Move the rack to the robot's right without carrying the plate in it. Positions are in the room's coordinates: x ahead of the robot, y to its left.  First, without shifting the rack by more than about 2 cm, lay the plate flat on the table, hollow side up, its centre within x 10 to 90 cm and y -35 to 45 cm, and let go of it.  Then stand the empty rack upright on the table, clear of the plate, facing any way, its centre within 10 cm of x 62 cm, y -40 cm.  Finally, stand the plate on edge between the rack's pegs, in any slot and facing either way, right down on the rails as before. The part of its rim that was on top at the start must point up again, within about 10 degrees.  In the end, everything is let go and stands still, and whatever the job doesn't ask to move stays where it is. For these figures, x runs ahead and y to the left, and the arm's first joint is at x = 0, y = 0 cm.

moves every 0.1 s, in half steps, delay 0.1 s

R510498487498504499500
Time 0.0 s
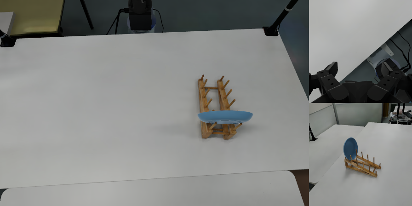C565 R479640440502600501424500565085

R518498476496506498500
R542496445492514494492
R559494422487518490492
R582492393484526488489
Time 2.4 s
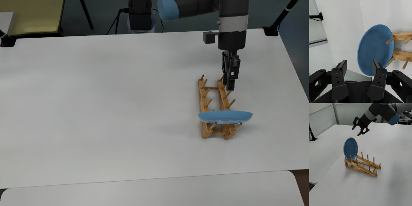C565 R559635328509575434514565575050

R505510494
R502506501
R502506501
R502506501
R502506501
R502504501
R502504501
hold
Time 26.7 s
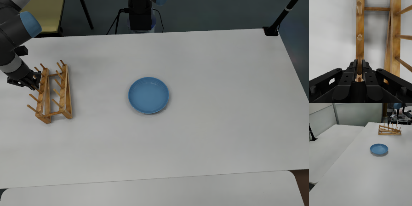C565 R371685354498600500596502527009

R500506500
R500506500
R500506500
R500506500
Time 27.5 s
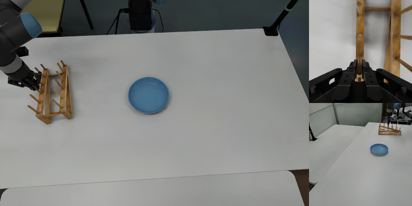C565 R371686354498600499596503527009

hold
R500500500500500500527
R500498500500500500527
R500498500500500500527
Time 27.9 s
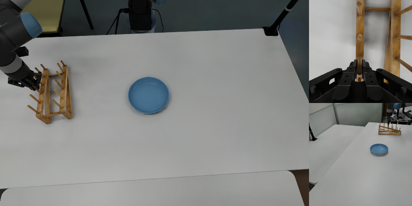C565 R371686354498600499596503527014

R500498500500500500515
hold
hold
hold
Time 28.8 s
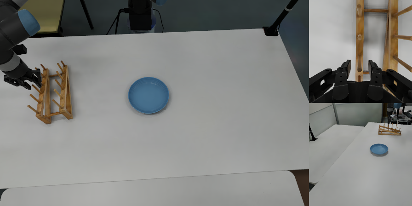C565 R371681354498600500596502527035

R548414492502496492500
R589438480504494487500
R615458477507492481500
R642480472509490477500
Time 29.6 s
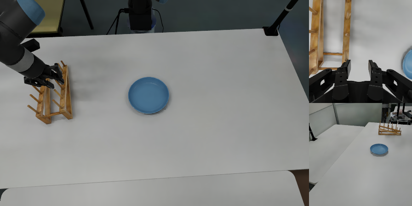C565 R407668348520597510591478535035

R655520472511488472500
R653526471511488472500
R653526471513488473500
R644536478512488475500
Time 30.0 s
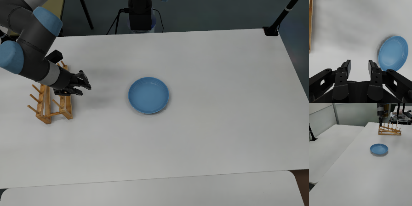C565 R434671343535592519583460539035

R633542481511490477500
R609564494507492481500
R590576503506492483500
R562586514505494489500
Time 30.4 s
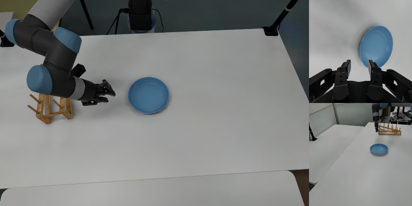C565 R456680341546585526574447541035

R546580515504496491500
R531564515503498495500
R522546510
R512522503
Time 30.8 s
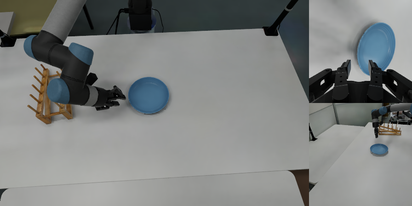C565 R464693343550581529570442541035

R507512503
R506504501
R506504501
R504500500
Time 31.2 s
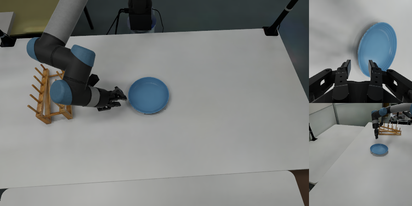C565 R464695344550581529570442541035

R504500500
hold
hold
hold
hold
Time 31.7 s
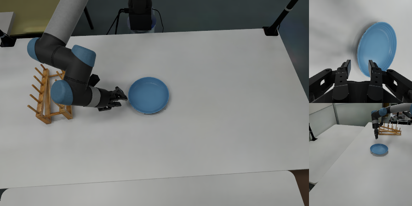C565 R465695344550581530570442541035

R505508503
R509516504
R521534512500500500489
R528546516500500500489
R534554521500500500486
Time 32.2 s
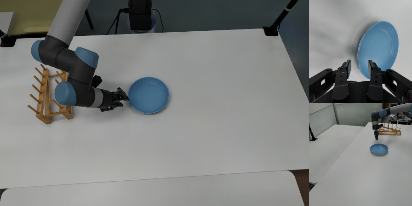C565 R467699345550581530570441541029

R533550518500500500495
R527540517
R523530513
R514518509
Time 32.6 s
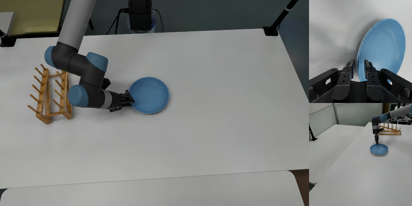C565 R473709348551581530570441541020

R509508504
hold
hold
R499496497500500500480
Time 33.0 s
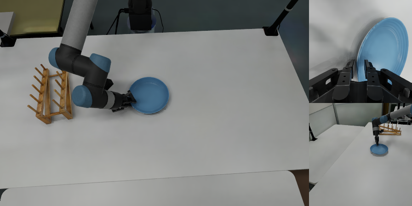C565 R474711349551581530570441541020

R495498496500500500480
R495500496500500500482
R496502498500500500495
R497504501500500500495
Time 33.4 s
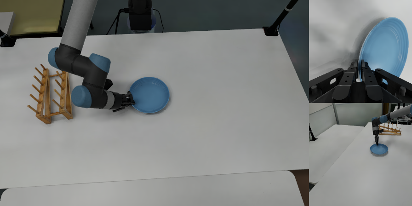C565 R474711349551581530570441541005

R497504501500500500495
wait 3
R498488499
R498476499
R498452499
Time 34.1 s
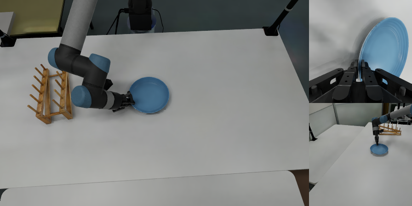C565 R474710349551581530570441541005

R498434499
R498436499
R499448497
R499470497
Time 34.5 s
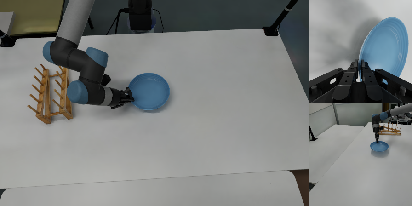C565 R474702349551580531570441541005

R499480497
R498490499
R498490499
R498492499
R501492498
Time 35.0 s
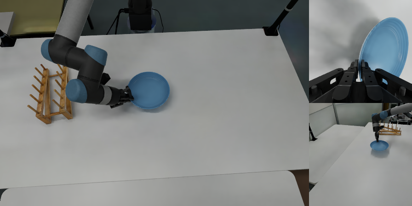C565 R474699349551581531570441541005

R500494500
hold
hold
hold
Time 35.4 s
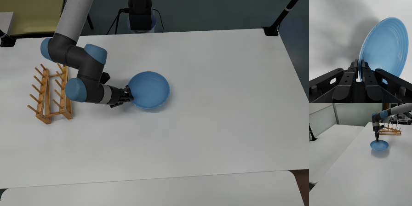C565 R474698349551581530570441541005

hold
R494490495495496502495
R485478490490494502495
R463450480480486506495
R448428475473482509495
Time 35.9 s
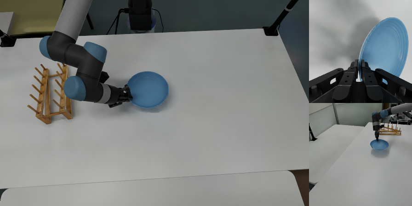C565 R472696348549582528569443545005

R430400466463476513495
R422388465458474513495
R415378464454472513495
R414376466454470513495
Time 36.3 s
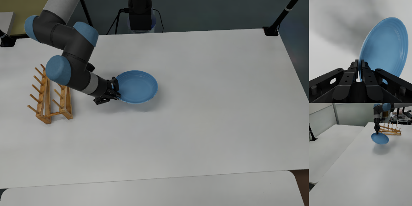C565 R460679342539591515564461566005

R414380468453470515495
R410382470451470514495
R406390475448468515495
R400394477448466515495
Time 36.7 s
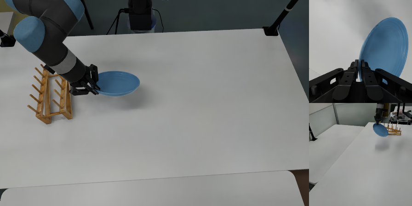C565 R444658337530595493552489585005

R394402481445464518495
R393406482445464518495
R392410490443464517495
R393412493443464517495
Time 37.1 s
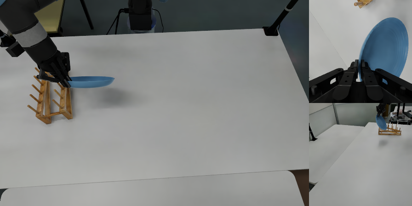C565 R425640333524591467531525592005

R390422498446466516495
R390428498448466517495
R392450499456472512495
R393466498461476512495
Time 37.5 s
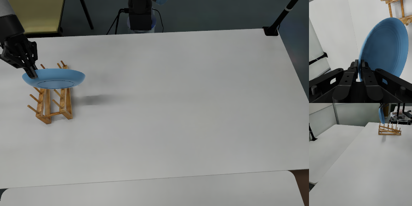C565 R406625332525578443508557582005

R403492494474484508495
R413504492480486506495
R439512493490492502495
R456512495492494503495
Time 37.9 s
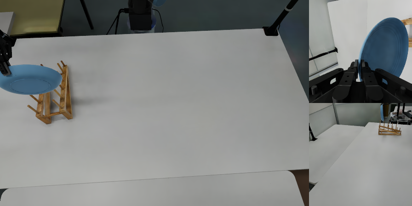C565 R389622332528569433496570571005

R479510497
R490508498
R496506498
R496506498
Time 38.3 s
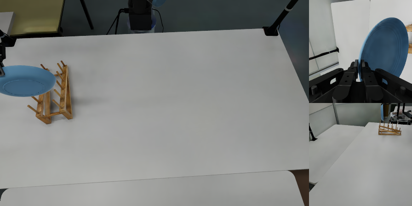C565 R386623331528568432494572569005

R498506499
hold
hold
hold
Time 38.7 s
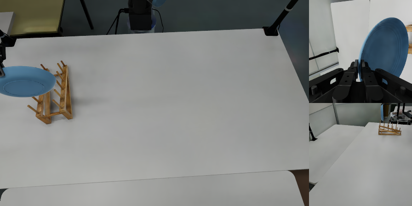C565 R385623331529568432494572569005

hold
R497510501
R496518500
R495540502500502500495
R495558502
R494576504
R496580503503500499495
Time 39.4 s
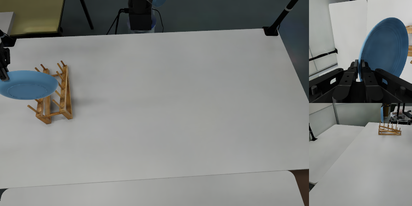C565 R384631331528568432495572569005

R499576502504500500495
R500568500506500501495
R502556496505500503495
R504548495506500501495
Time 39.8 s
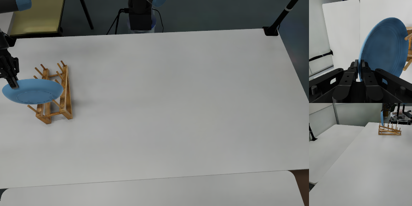C565 R384643332528569433495570571005

R504534495
R504524497504500500495
R504512497
R505506498
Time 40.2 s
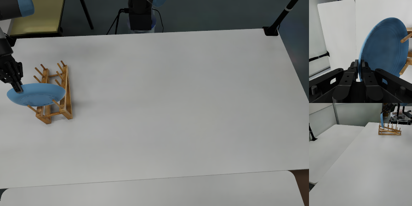C565 R384649331527571435494568573005

R505502498
R504502500
R503502499
hold
R503500499
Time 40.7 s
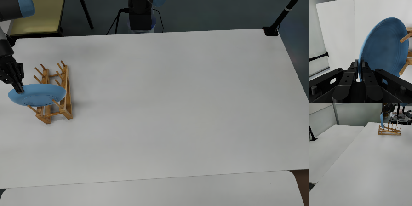C565 R384650331527571436494568573005

R503502499
R500504500
R500504500
R500506500
R500508500
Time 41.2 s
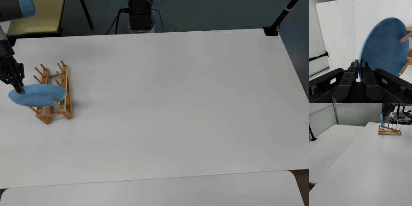C565 R384650331527571436494568573005

R499508502
R499508502
R500508500
R498508499
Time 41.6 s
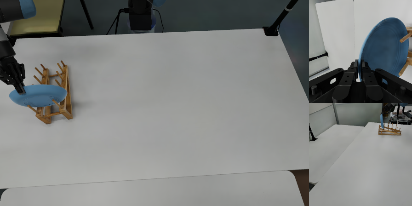C565 R384651331527571436494568573005

R498508499
R499508502
R499510502
R499510502
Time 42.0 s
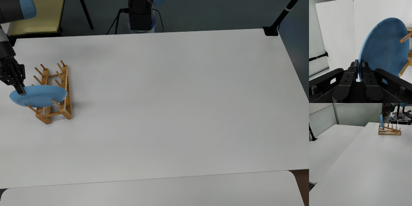C565 R384651331527571436494568573005

R500500500
hold
hold
hold
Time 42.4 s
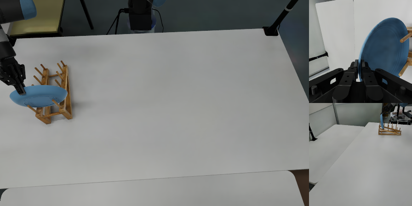C565 R384651331527571436494568573005

hold
R500502500500500500530
R500502500500500500530
R499500502500500500530
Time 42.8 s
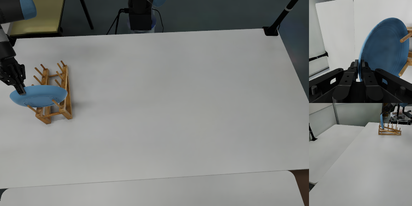C565 R384651331527571436494568573012

R499500502500500500517
R497494507500500500505
R494486513
R486466529500500500534
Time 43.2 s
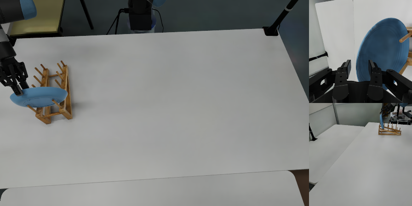C565 R384651331527572436494568573035

R483450541499500502534
R476434555497500501540
R476428559497500501535
R479438550498500499523
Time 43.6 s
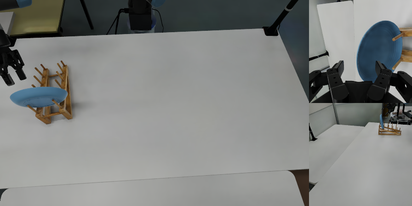C565 R381644339527571436494568573068

R485454535500500500510
R492474516
R496482509
R497488501
